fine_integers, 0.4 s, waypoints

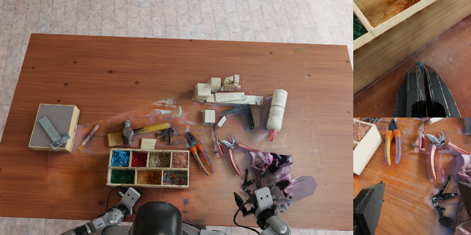R 165 -272 151, 72 36 -60, 39 -92 -8, 80. L 149 114 11, 63 -44 -64, -57 -82 1, 3. Camera 67 -22 1092, 35 1 -94, 5 -100 1
16453,-27205,15107,-25627,-4743,-12592,7980,14895,11396,1054,25167,-7784,11683,323

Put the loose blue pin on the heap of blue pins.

16453,-27207,15109,-25628,-4744,-12593,7980,14556,11673,7466,24310,-8896,11360,0
